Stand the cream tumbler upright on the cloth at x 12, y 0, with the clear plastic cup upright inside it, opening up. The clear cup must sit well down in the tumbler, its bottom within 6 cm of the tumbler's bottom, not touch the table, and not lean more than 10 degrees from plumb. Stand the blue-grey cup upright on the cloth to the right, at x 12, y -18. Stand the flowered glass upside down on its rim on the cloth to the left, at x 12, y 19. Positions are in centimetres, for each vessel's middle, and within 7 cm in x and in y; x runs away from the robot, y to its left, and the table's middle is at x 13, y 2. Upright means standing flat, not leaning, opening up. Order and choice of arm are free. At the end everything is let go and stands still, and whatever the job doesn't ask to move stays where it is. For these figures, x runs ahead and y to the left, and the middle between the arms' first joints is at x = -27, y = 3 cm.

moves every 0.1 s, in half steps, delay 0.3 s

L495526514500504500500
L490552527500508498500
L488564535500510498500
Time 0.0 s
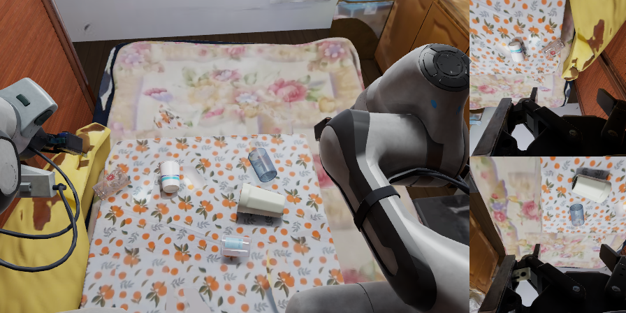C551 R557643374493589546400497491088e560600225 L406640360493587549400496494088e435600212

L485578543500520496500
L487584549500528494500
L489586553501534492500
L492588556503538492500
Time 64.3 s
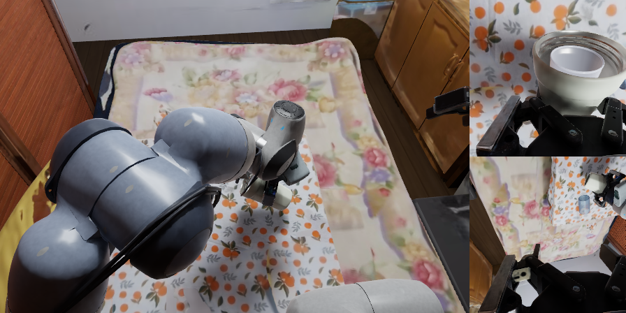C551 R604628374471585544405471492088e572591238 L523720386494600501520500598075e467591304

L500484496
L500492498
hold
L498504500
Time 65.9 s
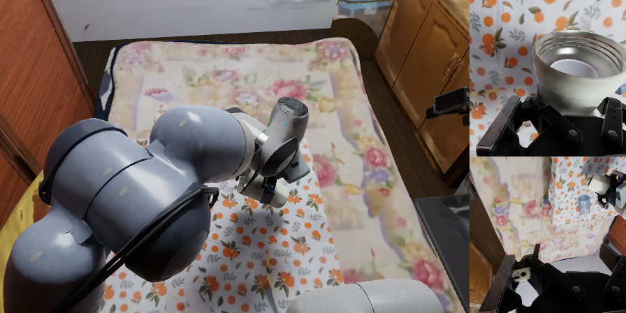C551 R604628374471585544405471492088e572591238 L520717385490599502518500598075e467589303

L486482499503496508490
L470464494505490518490
L455460487506482530490
L449456481506478538490
L451462479503476542490
L451470479503474542490
L451480483503474544490
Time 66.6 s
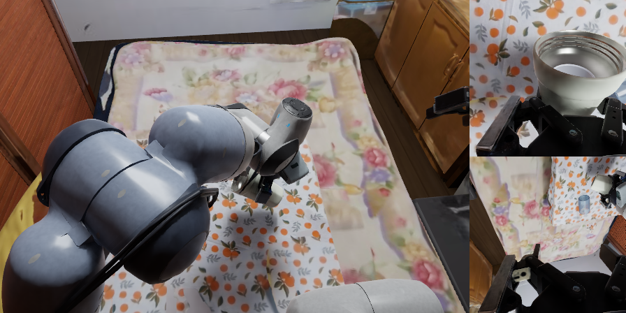C551 R604628374471585544405471492088e572591238 L515716385480598503514500599075e467589302

L450492491503474546490
L450502495501476548490
L454508497501476550490
L456512497499476550490
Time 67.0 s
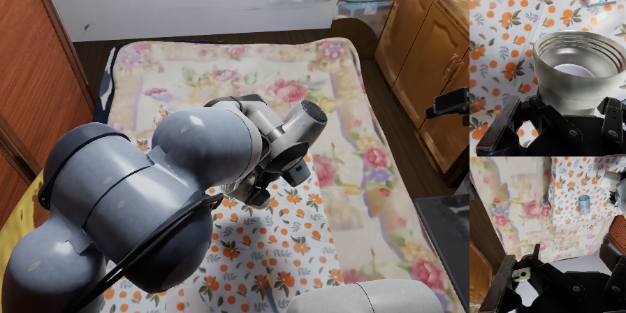C551 R604628374471585544405471492088e572591238 L506711381460592500501501600075e468589300

L458514497499476552490
L458516497497476552490
L460518499495476552490
L462524500493476550490
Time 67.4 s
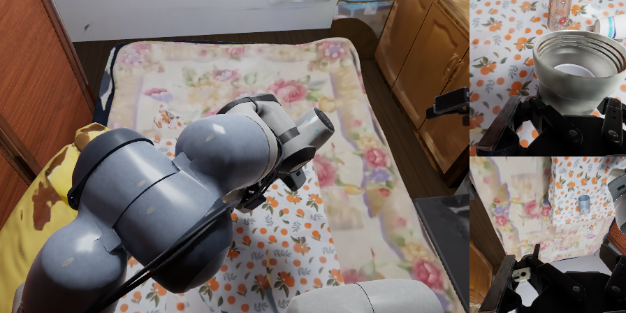C551 R604628374471585544405471492088e572591238 L496712378441580492488501599075e475595302

L464528500491476550490
L470540500489478545490
L476546498489478539490
L490544499490482529490
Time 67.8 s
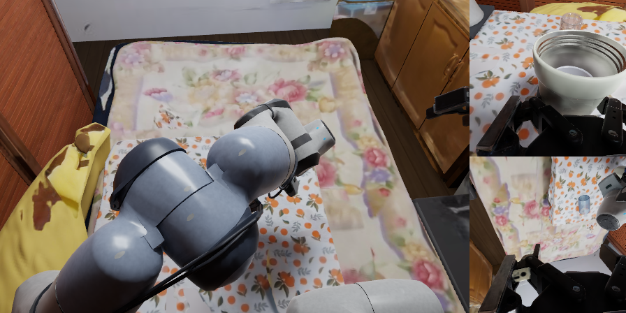C551 R604628374471585544405471492088e572591238 L488714375425563481476500597075e483606307

L502544498493486518490
L512540495495490510490
L519534491496492504490
L519526487496492502490
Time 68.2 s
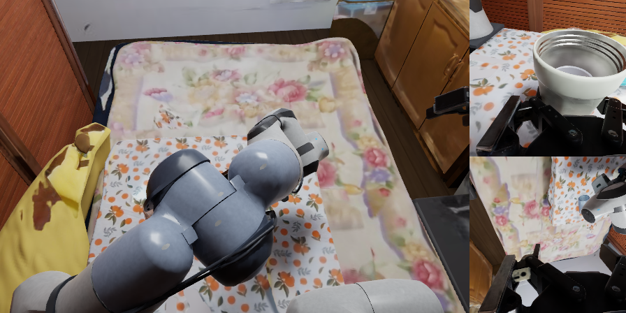C551 R604628374471585544405471492088e572591238 L482719376416546472468498595075e489619312

L517522485496492500490
L515524485496492500490
L515526485496492498490
L515528487496492498490
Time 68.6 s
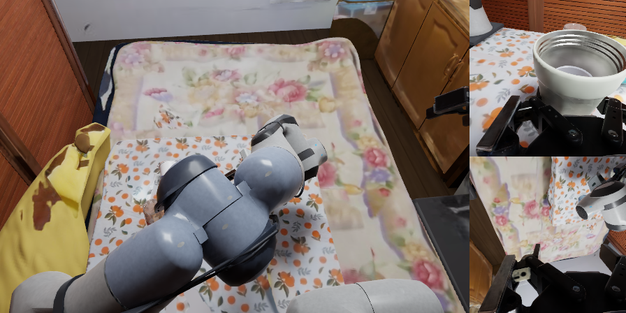C551 R604628374471585544405471492088e572591238 L482724377414543472467497594075e491625315

L515526487496492498490
L515522489496494498490
L515518489496494498490
L515514487496494498490
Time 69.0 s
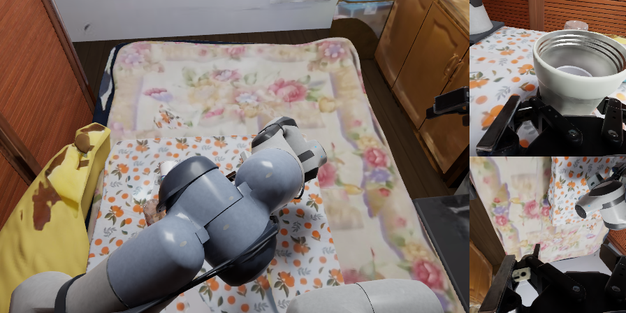C551 R604628374471585544405471492088e572591238 L482726377414542471467497594075e491626315

L515512487496494498490
L515512487496494498490
L513512489496494498490
L508510493
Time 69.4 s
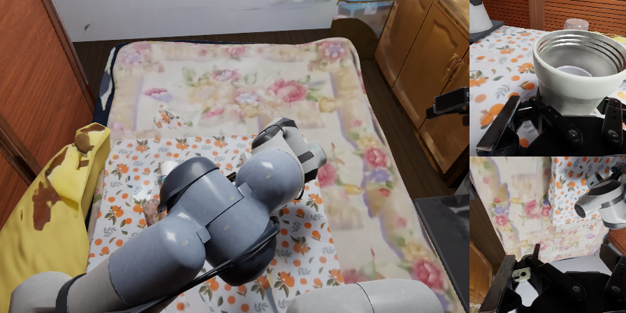C551 R604628374471585544405471492088e572591238 L482727376414542471467497594075e492627315

L504510494
L504510496
L504510496
L504510496
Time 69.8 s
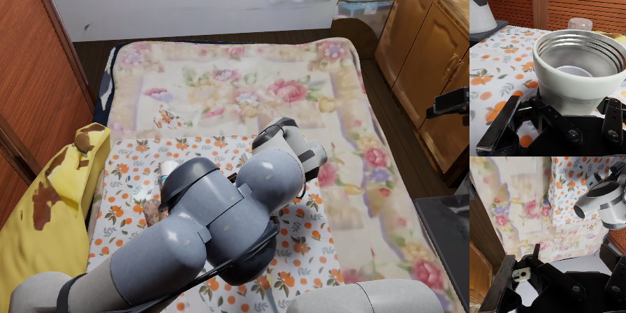C551 R604628374471585544405471492088e572591238 L483727376415542468464498593075e492628316

L502510496
L502510496
L502510496
L502510496
L502510496
L502510496
L502510496500500498514
L502510496500500498514
L524498504500500498514
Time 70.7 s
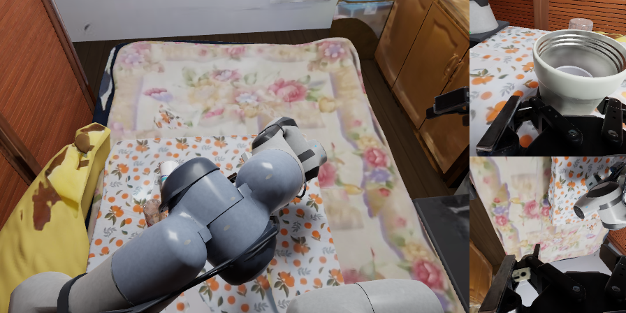C551 R604628374471585544405471492088e572591238 L483727375415542468464498593075e492629316

L543482515500502498510
L554454530
L562430536
L558410538
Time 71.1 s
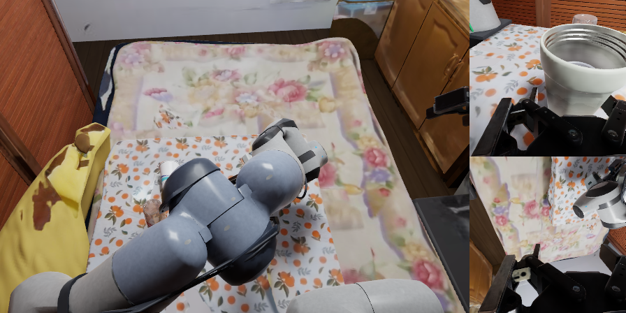C551 R604628374471585544405471492088e572591238 L485729374416543467463500593088e492630316

L552398539
L535388542496504498500
L521380543491506491500
L513402553483510481500
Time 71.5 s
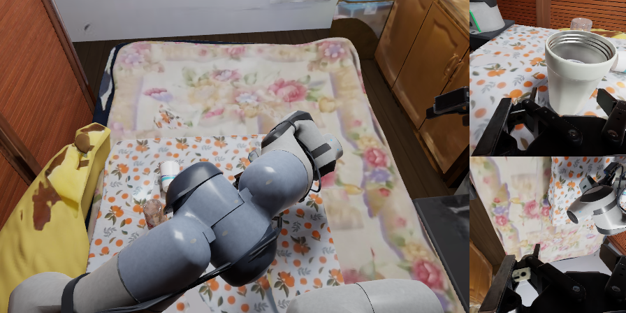C551 R604628374471585544405471492088e572591238 L495721377416544468464499593088e492633318

L506420559480514473500
L504442558476516466500
L503452552474516462500
L505460548474518460500
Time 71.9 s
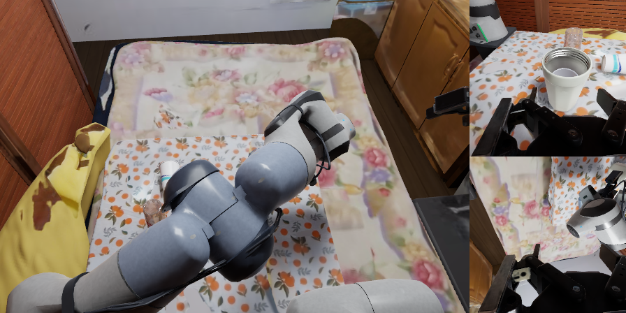C551 R604628374471585544405471492088e572591238 L501710381419548467466507594088e491634320

L507466547475520458500
L509470545477522456500
L509470543477522456500
L509472543479524457500
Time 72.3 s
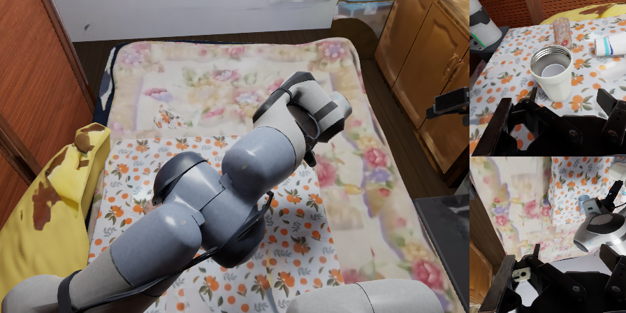C551 R604628374471585544405471492088e572591238 L503707388426558466476525594088e487633324

L509472543481524459500
L509474543481526459500
L509474543483528459500
L507476543483528457500
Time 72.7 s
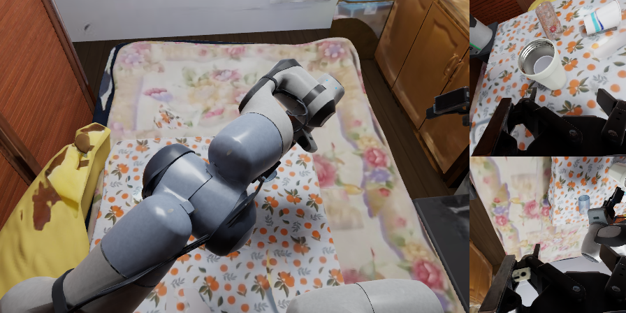C551 R604628374471585544405471492088e572591238 L506707395438570465496542591088e482630328

L507476543485530457500
L505476542487530457500
L505476540487530457500
L506478538489532459500
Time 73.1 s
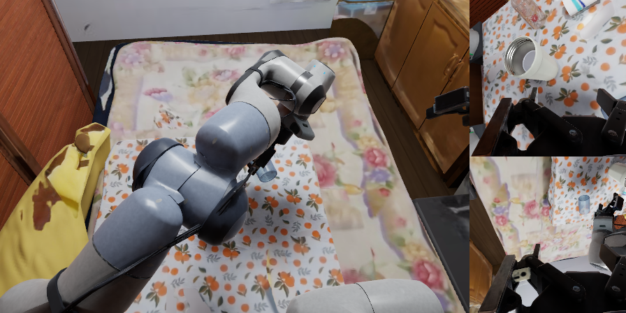C551 R604628374471585544405471492088e572591238 L509708400449578464515549586088e479629331

L506480536489532459500
L506482536491534459500
L506482536493534459500
L504484536495534460500
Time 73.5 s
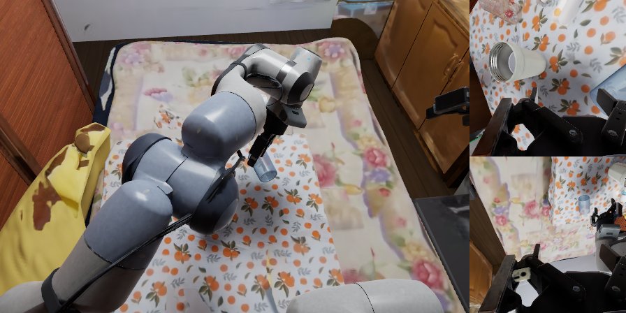C551 R604628374471585544405471492088e572591238 L512709406463586464537549579088e474628334

L504484534495534460500
L502484532497536460500
L502486530497536460500
L502490530499536460500
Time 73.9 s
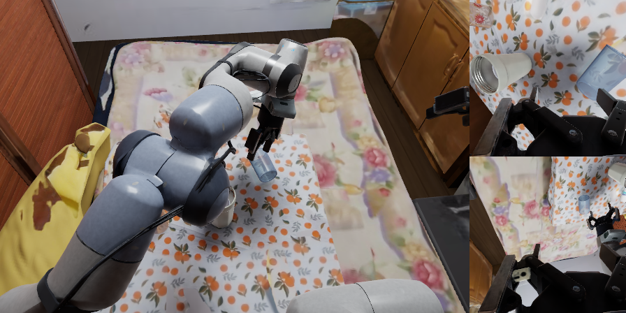C551 R604628374471585544405471492088e572591238 L515710412477591465559542569088e470627337

L502492528501536460500
L502498528502536462500
L502502526504536462500
L499498516504528474500
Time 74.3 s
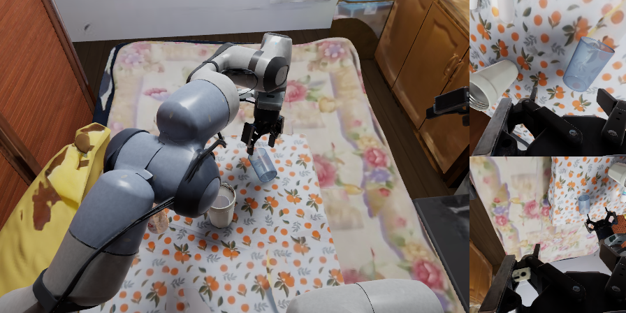C551 R604628374471585544405471492088e572591238 L518711418492593465577528557088e466627339

L497502510503522482500
L497504508505518488500
L499508508505516490500
L499512508505514490500
